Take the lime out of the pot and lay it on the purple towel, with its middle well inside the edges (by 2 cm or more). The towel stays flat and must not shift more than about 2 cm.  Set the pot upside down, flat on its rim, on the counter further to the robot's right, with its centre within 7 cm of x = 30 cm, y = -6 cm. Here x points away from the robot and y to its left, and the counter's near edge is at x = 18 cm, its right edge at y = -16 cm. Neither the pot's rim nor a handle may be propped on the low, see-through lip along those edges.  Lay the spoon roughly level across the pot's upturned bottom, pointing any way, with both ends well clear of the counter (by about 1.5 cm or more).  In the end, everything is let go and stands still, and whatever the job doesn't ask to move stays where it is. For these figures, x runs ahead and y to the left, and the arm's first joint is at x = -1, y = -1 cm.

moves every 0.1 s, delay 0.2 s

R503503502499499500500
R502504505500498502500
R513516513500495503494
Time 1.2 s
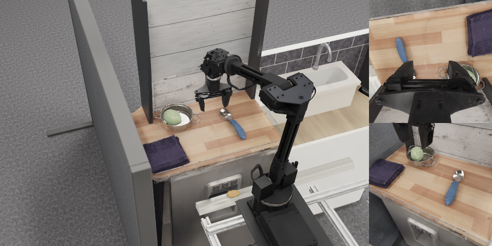C545 R518709476505600503402506480056

R524528519500492503494
R531537522499493501492
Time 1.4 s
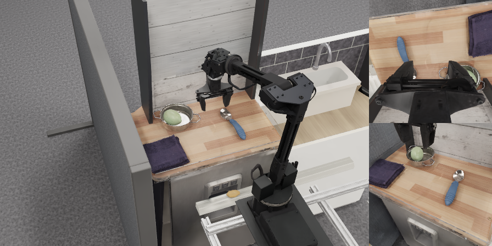C545 R520711478503600505403504474054

R533539523498493501495
R531536521498494502493
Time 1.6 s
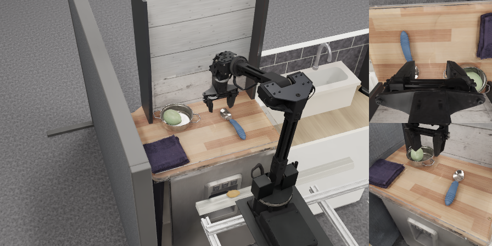C545 R526718482502600504405504468049

R529533519498495502495
R519522513499497501500
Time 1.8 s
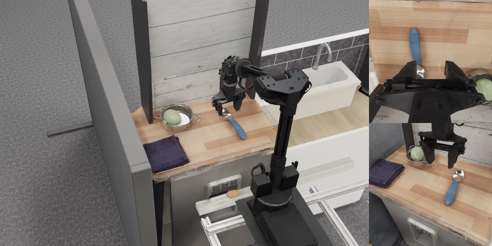C545 R532725486501600502408502462044

R510513508
R502504507
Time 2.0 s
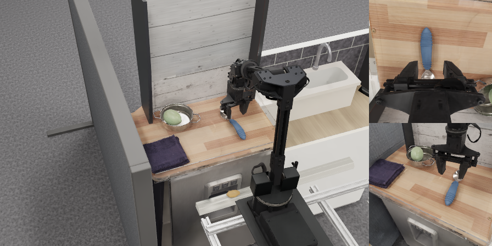C545 R537730488501600500408501460042

R499501505
R498500504
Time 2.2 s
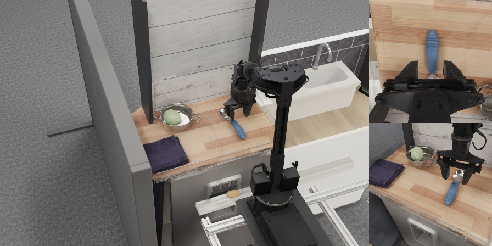C545 R538731488501600499408501460042

R498500504
R498499505
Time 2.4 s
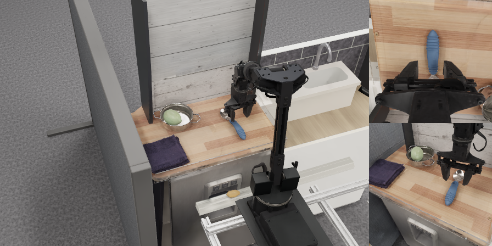C545 R538731489501600499408501460042

R498500502
R499500502
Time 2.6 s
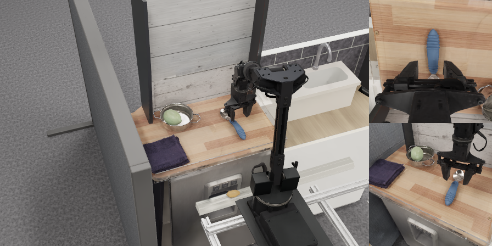C545 R538732489501600500408501460042

hold
hold
